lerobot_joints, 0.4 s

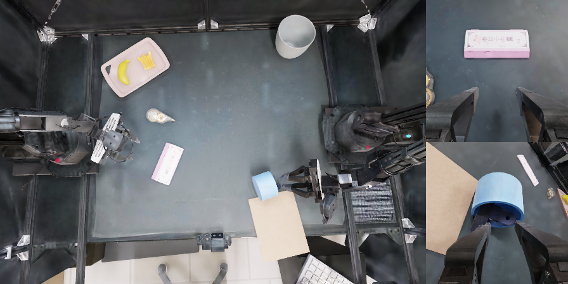R joints 70 6 70 -104 61 119, -150 -215 65, 0 91 -41, 68 30 67, 29. L joints 15 -37 78 -50 26 79, -28 255 67, -24 -56 -79, -92 40 0, 47. Camera -175 12 897, 19 -1 -98, -4 -100 0
{"right_j1.pos": 70.5, "right_j2.pos": 6.1, "right_j3.pos": 70.1, "right_j4.pos": -104.1, "right_j5.pos": 61.0, "right_j6.pos": 118.6, "right_grip.pos": 46, "left_j1.pos": 14.9, "left_j2.pos": -37.0, "left_j3.pos": 78.0, "left_j4.pos": -50.4, "left_j5.pos": 26.2, "left_j6.pos": 78.7, "left_grip.pos": 76}

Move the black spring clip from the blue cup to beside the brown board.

{"right_j1.pos": 73.0, "right_j2.pos": 10.4, "right_j3.pos": 69.9, "right_j4.pos": -103.2, "right_j5.pos": 66.8, "right_j6.pos": 103.6, "right_grip.pos": 47, "left_j1.pos": 14.9, "left_j2.pos": -37.0, "left_j3.pos": 78.0, "left_j4.pos": -50.4, "left_j5.pos": 26.2, "left_j6.pos": 78.7, "left_grip.pos": 75}
